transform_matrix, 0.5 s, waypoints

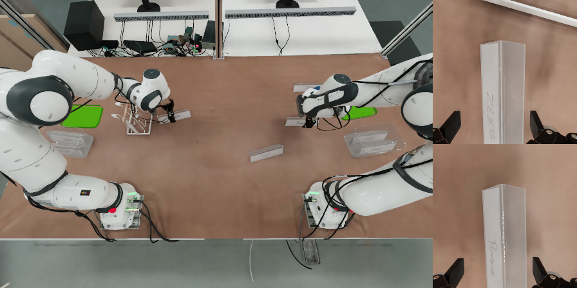R 434 -494 30, -1 1 -100, 100 -3 -1, 88. L 478 296 28, -1 0 -100, 97 26 -1, 89. Camera -53 22 936, 35 1 -94, -1 -100 -1
right matrix: 0.026 1.000 -0.014 0.434 1.000 -0.026 0.012 -0.494 0.011 -0.015 -1.000 0.030; gripper: 0.088
left matrix: -0.255 0.967 -0.005 0.478 0.967 0.255 -0.003 0.296 -0.001 -0.006 -1.000 0.028; gripper: 0.089

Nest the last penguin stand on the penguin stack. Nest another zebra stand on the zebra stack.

right matrix: 0.009 1.000 0.000 0.443 1.000 -0.009 0.006 -0.496 0.006 0.000 -1.000 0.008; gripper: 0.089
left matrix: -0.243 0.970 -0.002 0.488 0.970 0.243 0.004 0.292 0.004 -0.001 -1.000 0.009
